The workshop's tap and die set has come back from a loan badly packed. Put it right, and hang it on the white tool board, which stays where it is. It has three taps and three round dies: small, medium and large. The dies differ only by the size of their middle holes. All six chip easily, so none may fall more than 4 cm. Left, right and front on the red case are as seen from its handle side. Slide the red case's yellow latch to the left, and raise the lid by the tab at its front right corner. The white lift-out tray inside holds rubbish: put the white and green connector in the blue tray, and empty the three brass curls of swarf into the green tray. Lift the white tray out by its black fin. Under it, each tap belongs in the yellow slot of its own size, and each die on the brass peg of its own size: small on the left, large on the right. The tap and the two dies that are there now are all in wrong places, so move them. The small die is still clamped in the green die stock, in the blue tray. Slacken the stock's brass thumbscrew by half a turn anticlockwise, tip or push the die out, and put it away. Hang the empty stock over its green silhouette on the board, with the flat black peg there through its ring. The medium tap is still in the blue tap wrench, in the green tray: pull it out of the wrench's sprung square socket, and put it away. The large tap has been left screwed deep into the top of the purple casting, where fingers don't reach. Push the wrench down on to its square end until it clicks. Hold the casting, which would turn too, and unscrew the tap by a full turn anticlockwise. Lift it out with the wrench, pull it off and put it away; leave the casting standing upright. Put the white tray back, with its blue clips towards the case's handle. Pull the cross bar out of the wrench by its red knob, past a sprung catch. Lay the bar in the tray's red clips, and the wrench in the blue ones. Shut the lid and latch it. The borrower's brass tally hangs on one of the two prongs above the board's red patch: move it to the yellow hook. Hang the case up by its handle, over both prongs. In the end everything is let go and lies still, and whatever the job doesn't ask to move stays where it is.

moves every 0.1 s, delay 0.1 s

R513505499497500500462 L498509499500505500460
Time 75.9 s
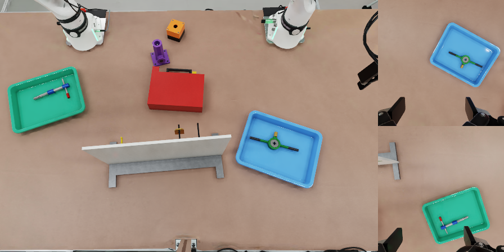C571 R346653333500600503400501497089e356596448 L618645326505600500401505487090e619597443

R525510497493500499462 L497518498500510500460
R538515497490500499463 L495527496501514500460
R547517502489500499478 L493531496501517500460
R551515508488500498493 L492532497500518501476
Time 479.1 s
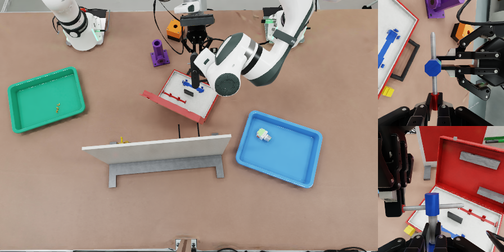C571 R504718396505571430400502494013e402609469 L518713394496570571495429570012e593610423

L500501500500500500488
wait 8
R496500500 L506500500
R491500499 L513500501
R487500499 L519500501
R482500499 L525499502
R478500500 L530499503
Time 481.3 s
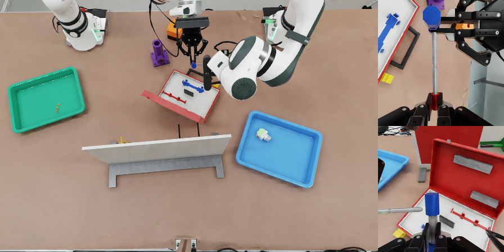C571 R498719393504569428400499493013e400608468 L529715394494568573495427568012e597607425

R487497509503501497490 L520494503497502498490
R488497509503501497490 L521494501497502498490
R488497509503501498490 L519494501497502498490
R489497509503501498490 L516494501497502498490
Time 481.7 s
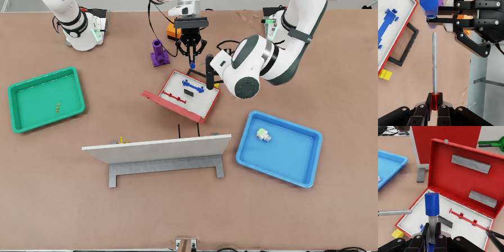C571 R497719394504570428400500494013e398607468 L531715394494568573495427568012e598606426

R493497506 L514494501497502498490
R496497503 L512495501497502498490
R499498500 L512495501497502498490
L510495501497502499490
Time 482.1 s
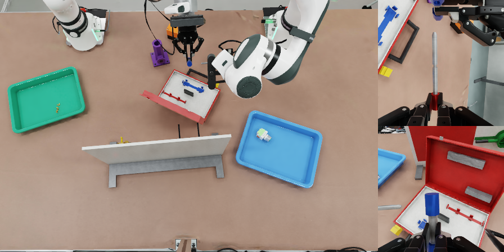C571 R494718396505571430400501494013e395605467 L533715395495569572495428569012e599605427

R502500498 L507495501
R503501499 L504497501
R503501499
R503501499 L499502499
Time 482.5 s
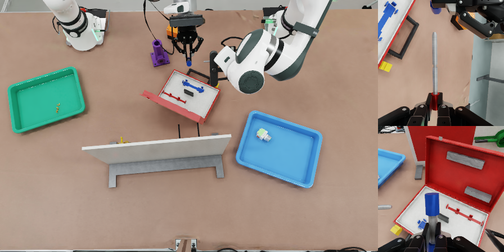C571 R494718396505572430400502494013e395605466 L535713395496571571496429571012e600604429

R503501499 L498503499
R503501499 L498503498
R503501499 L498503498
R503501499 L498502498
R503501498 L498502498
R503501498 L498502499
R503501498 L498502499
R502501498 L498502499
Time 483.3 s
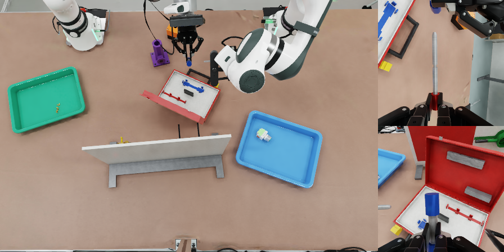C571 R495718396505571430400501494013e395605467 L535713395496571570496430571012e600604429

R502500499 L498502499
L498502499
L498501499
L498500499
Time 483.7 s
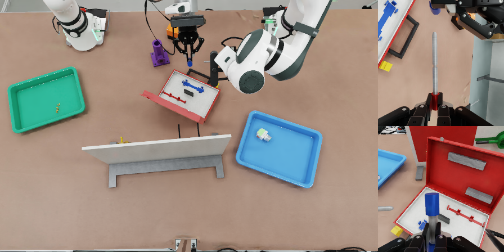C571 R495718395505571429400501494013e396605467 L535714395496571571496429571012e600604429

L498499499
L498498498
L498498499
L498499499
hold
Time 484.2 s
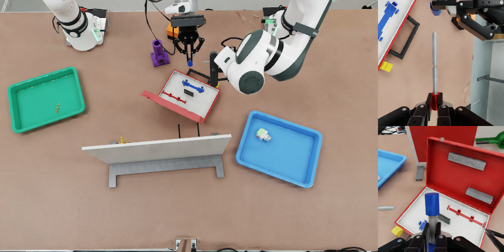C571 R495718395505571429400501494013e396605467 L535713395496571570496430571012e600604429

hold
hold
R499503500503497503490 L501491492
R499505499506495506490 L501482484
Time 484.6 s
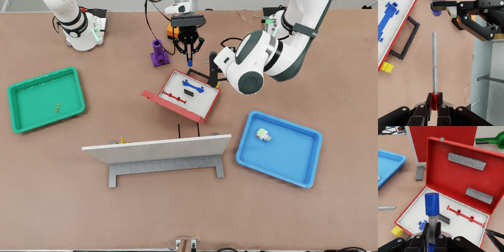C571 R495718395505571429400501494013e396605467 L534714394496571570496430571012e599605428

R499508498510492510490 L503471474
R501509497513490511490 L505465468
R503508497513489510490 L506466467
R504508497513488510490 L506466466
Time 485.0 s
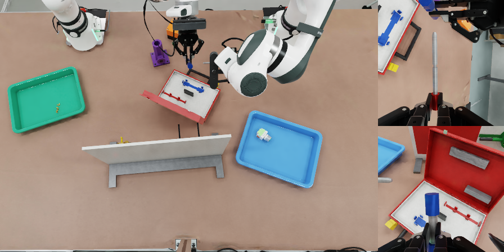C571 R494721394502577436401492487013e397606465 L534705387495571570498430571012e599605427

R504509498513487510490 L505467465502499497490
R504509498512487509490 L505469467502499497490
R505511497514486510490 L504470468502499497490
R505513495515484511490 L504471469502499497490
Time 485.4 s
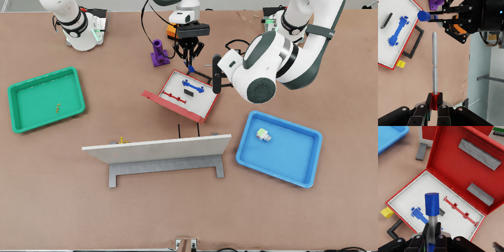C571 R494723393500584446405483475013e398606461 L535696377495571570497430571012e599608423

R507514494517482512490 L504480478
R507515491517481511490 L503488486
R507516490517481511490 L503494493
R507517491517481511490 L503496498
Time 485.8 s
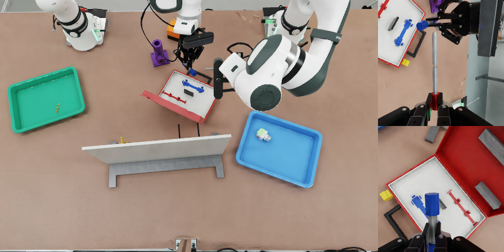C571 R494728392497593464415478452013e400608456 L535692372496571571497429570012e598610419

R507517492517481510490 L504496499
R508518493518480509490 L504495500
R508518493518480508490 L504496500
R508518493518480507490 L503497499
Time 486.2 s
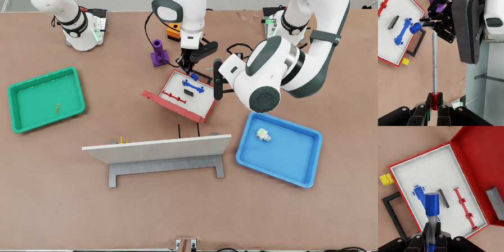C571 R494732390493597478426480436013e404611452 L535691372497570571496429570012e598611418

R508519494519480506490 L502499500
R508519495519479505490
R508520496519480504490
R509520496518481503490
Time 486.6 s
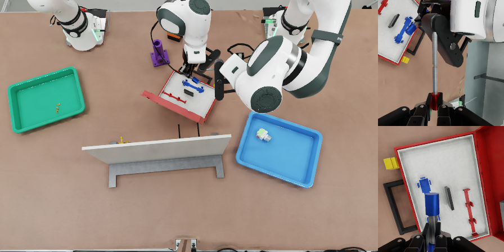C571 R494737389488599495442489420013e409616446 L536690371497570571495429570012e598611418

R509521497515485501490
R510520498511489500490
R509518499508493499490
R509515501505495499490
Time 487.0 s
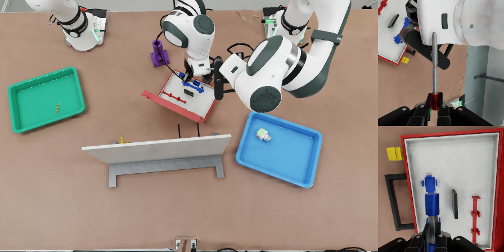C571 R494743388486599504452497412013e412621441 L536690372497570571495429570012e598611418

R508512501504497499490
R507510501503498499490
R507510500503498498490
R506510499503498498490
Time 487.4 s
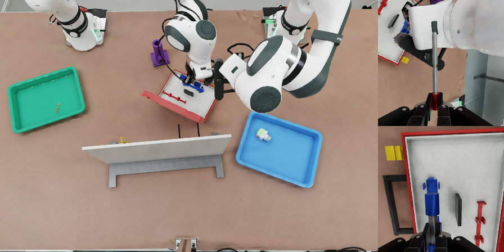C571 R495746389485599505453498412013e414623439 L536690372497570571495429570012e598611418

R506508499503498498490
R506506498502499498490
R506504498502499497490
R507503498502499497490
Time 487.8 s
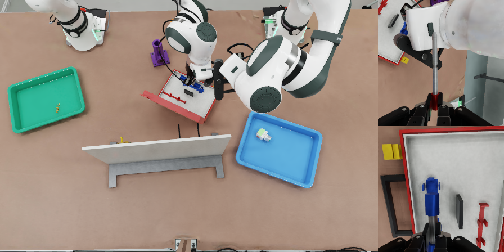C571 R495748389484599506454498411013e415624439 L536690372497570571495429570012e598611418

R507502498502499497490
R506502498502499497490
R505502498
R504502498
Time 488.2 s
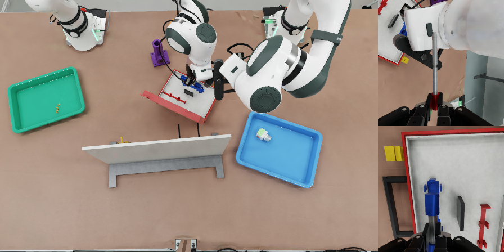C571 R496748389486599507454500411013e415624439 L536691372497570571495429570012e598611418

R502502499
hold
hold
hold
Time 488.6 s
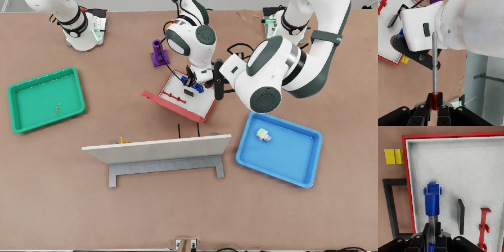C571 R496748388487599507454501411013e416625438 L536691372497570571495428570012e598611418

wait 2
R500501500
R500504500
R501506500
R501509500
R501510500
R501510499
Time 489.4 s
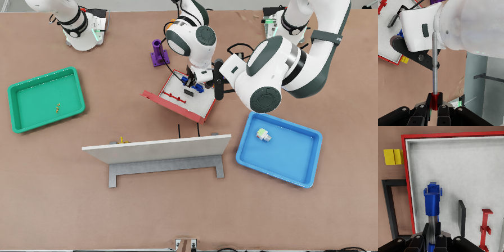C571 R497750388487599507454501411013e416626438 L536691372497570571495428570012e598611418

R503508498
R505506497499500500490
R507505496
R507505496
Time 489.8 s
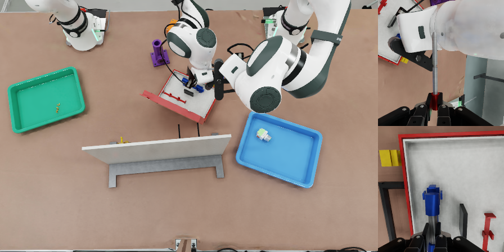C571 R498752388487599507454500411013e417627438 L536691372497570571495428570012e598611418

R507505496499501499490
R507505496
R505505497498501497490
R503505497497501495490
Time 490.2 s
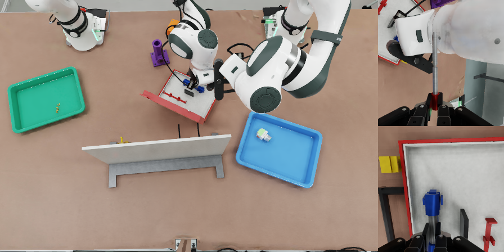C571 R499753387488599507454500411013e418628438 L536691372497570571495429570012e598611418

R502506498496501493490
R499506500496500492490
R495505503496500492490
R492504505496500492490
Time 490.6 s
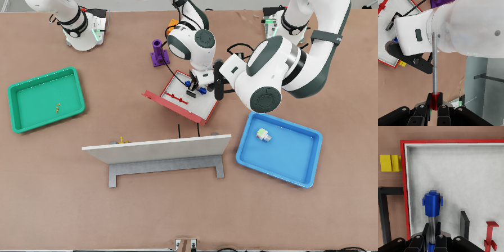C571 R502755385495600503454500411013e418628438 L536691372497570571495429570012e598611418

R491503506497500494490
R491503506498500496490
R491503506
R491503506
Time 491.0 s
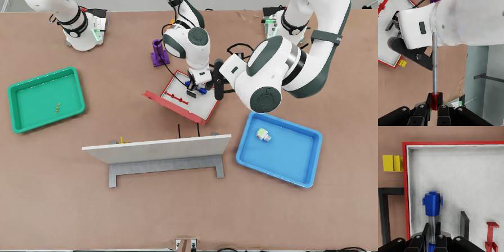C571 R502755385500600501454500411013e416626439 L536691372497570571495429570012e598611418

R491503506
R491503506
R491503506
R491503506
R493502504499499499514 L509499496
R496501503499499499512 L517499493
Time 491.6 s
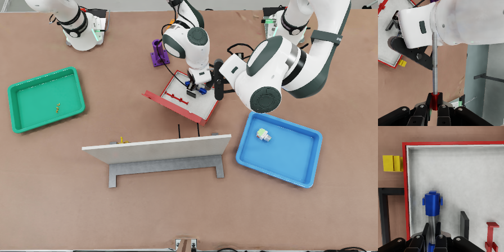C571 R502755385500600501454500411013e416625439 L536691372497570571495429570012e598611418

R498501501499499499512 L526499489
R499500500500500500505 L531499488
L525498492
R498500501 L516497498
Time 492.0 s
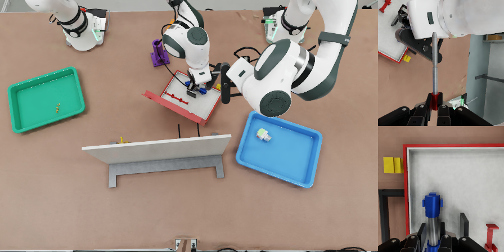C571 R502755385501600500454500411025e416625439 L542691367495571571494429571012e600611417

R498491501 L509496502
R498482501 L505496504
R498470501 L505497504
R495460502 L505497504
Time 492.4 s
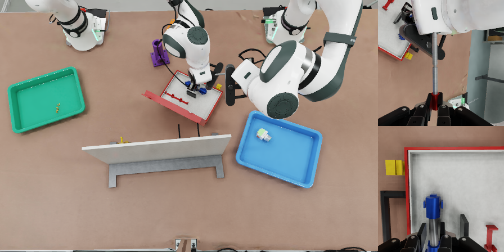C571 R504753385501600500454500411025e415625439 L543691367495571571494429570012e601610417

R480456502 L504497503
R465457502 L503498502
R456462502 L502499501
R446468503 L496504500497502501490
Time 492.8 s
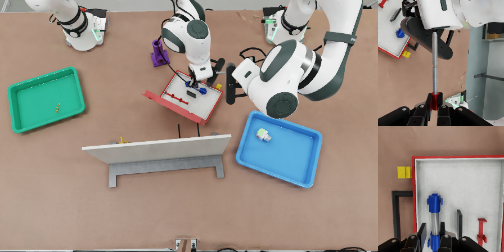C571 R502743383502600501453502412025e411620440 L544691368497570571495429570012e600610418

R440472504 L491509499494502502490
R436473503499499503500 L486513499491503503490
R447479504499499502500 L487512498492502502490
R449476502 L483516499490503503490
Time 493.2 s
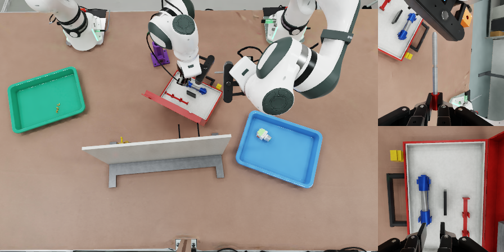C571 R489736383502600502452502412025e403613441 L542693368498573568499432573012e600609419

R450473500 L478519497487504504490
R447470498498499502500 L473524497485505504490
R455475499498499502500 L478518499488503503490
R454472499 L476518500488504503490
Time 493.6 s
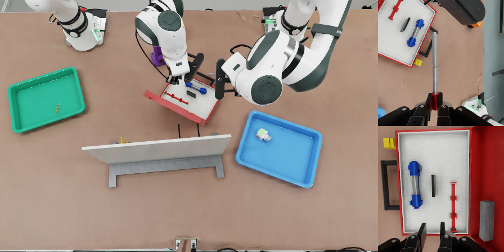C571 R480730380502600501452502412025e395607443 L536698368499581559504441581012e599608423

R454469499 L474519498487504504490
R450466496 L470522497485505504490
R458472498 L476518498488504503490
R457470497 L474518499488505503490
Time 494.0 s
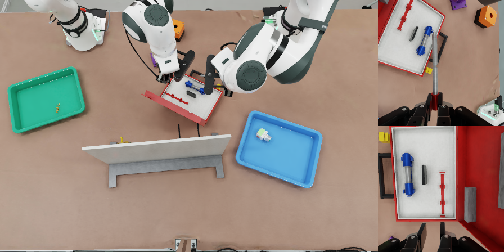C571 R472722378502600501452502412025e387603444 L528704368500587548511452587012e597607426

R456469496 L472519498487505503490
R453467494 L467521496485506504490
R460473497 L474516498488504503490
R459472496 L473517499488504503490
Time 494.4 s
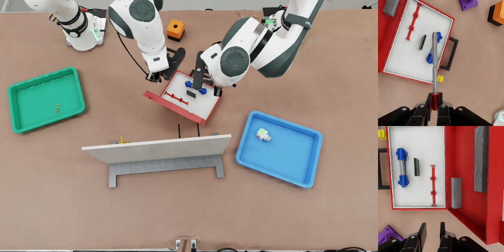C571 R463714374502600501452502412025e379600445 L520709367501593537518464591012e595606428

R458472494 L472518497487505502490
R454469491 L468520496485505502490
R461475494 L473515498489503502490
R459476493 L472517499489503502490
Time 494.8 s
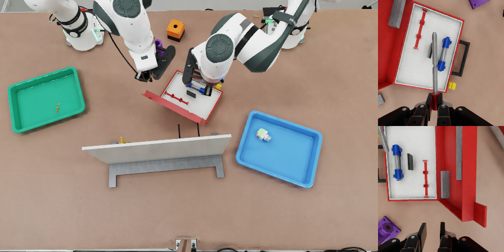C571 R455706370502600501452502412025e373598447 L513714367502597525526476593012e593606430

R457477491499500502500 L471520497488503502490
R453476488 L467524495486504502490
R460481492 L472521497490502501490
R458484490 L471524498490502501490
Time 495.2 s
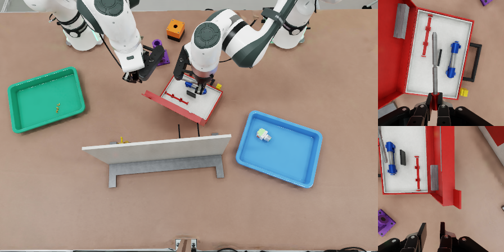C571 R447700365502600501451502413025e367597447 L507719367502599512533488594012e591606431

R455488488 L470527495488503501490
R450490485 L467532494486504501490
R447496485 L464540496484506501490
R448500487 L463545497483507500490
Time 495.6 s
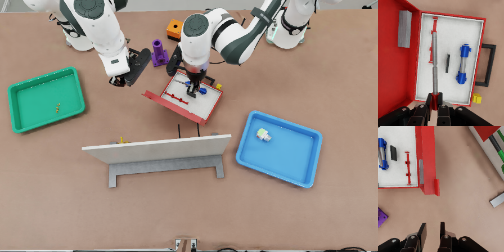C571 R437697358502600501451501413025e364597448 L501725366504600497541501591012e588607432

R458503494 L470539497487505501490
R471502502 L476538496488504501490
R482501507 L481535493489503501490
R488500509 L485530492491502501490
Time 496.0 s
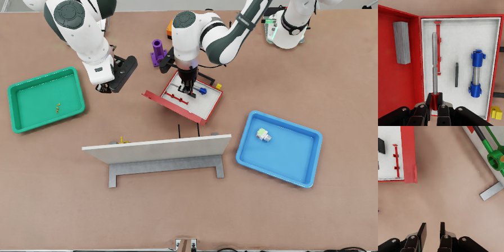C571 R429698355501600501451502413025e362596448 L495735367504598482549514586012e582610432

R489499509 L486528495494501501490
R490499509 L487526496496499502490
R490499508 L488524496497498502490
R492498509 L489520497498498502490
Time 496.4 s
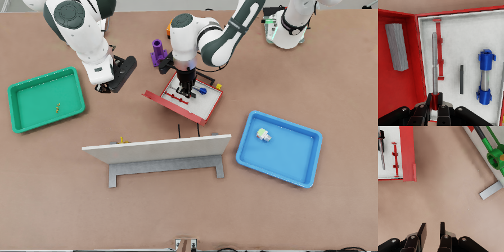C571 R428698355500600501452501412025e361596448 L494740366505597476553518583012e579612431

R495498507 L490518497499497503490
R498498505 L489517497499497503490
L490518497499497503490
L490519498500497503490
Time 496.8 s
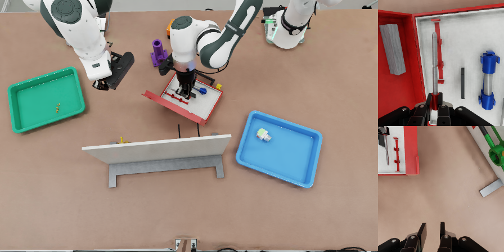C571 R426697358500600501453501412025e358596450 L493743366505597474553519582012e578614431

R501502497 L490520499500496503490
R501502496 L490517498500496503490
R501502496 L490514498500496502490
R501502496 L490511498500497502490
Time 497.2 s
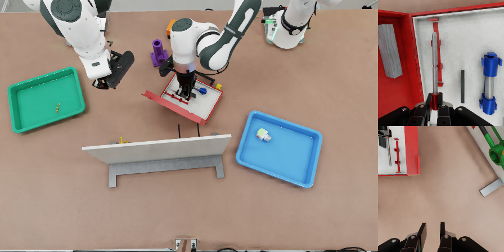C571 R426697358501600500452500412025e357596450 L493746366505597475553519583012e577614430

R501502496 L490510497500497503490
R501502497 L490509497500496503490
R501502497 L490509497500496503490
R501502497 L491509497500497502490
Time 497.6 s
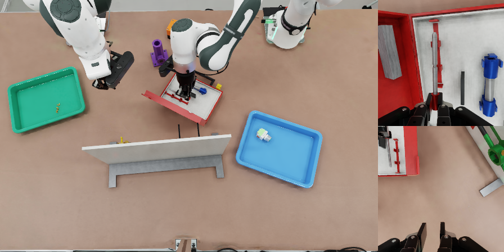C571 R426697358501600500452500412025e357596450 L493746367504597475552520583012e576615430

R501502497 L492507496
R501501497 L494504496
R501500498 L495501497
R501499498 L498499498
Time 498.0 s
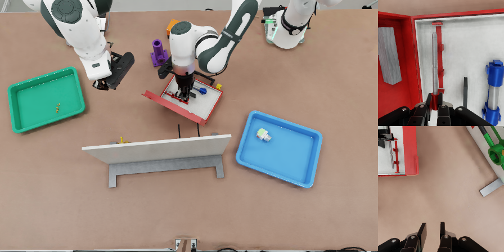C571 R426698357500600500452500412025e358596449 L491749366503597475550520584012e575616429

R501498498 L500498499
R501498499 L501498501
L502498501
L502498501
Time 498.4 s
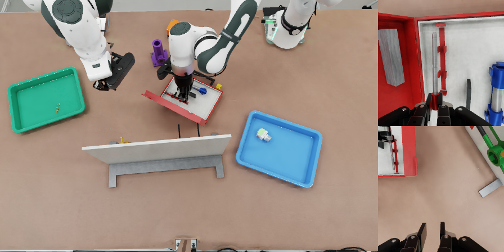C571 R427698357500600500452500412025e358596449 L490748365503597475550521584012e575617429

L502498501
L502498501
L502498501
L502498501
L502498501
L502498501
L502498501
L502498501
L502498501
L502498501
L502498501
L503501503
L503504504
L503505504
L503504504
L503504504
L502503504
